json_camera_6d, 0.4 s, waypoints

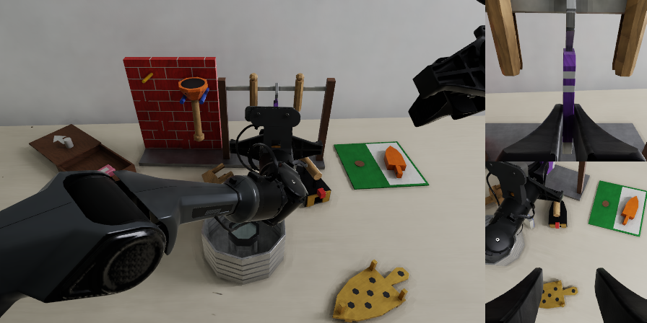R 213 -57 353, -18 34 92, 95 -19 25, 45. L 64 -63 653, 6 -51 86, 100 2 -6, 8. Camera 452, -2 -78 -62
{"right": {"position": [0.213, -0.057, 0.353], "rotation": [-0.258, -0.921, 0.291, 0.949, -0.185, 0.254], "gripper": 0.045}, "left": {"position": [0.064, -0.063, 0.653], "rotation": [-0.010, -0.861, -0.508, 0.998, 0.024, -0.059], "gripper": 0.008}}

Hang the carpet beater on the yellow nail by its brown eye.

{"right": {"position": [0.213, -0.057, 0.353], "rotation": [-0.258, -0.921, 0.291, 0.949, -0.185, 0.254], "gripper": 0.046}, "left": {"position": [0.064, -0.063, 0.653], "rotation": [-0.017, -0.861, -0.508, 0.998, 0.017, -0.062], "gripper": 0.029}}
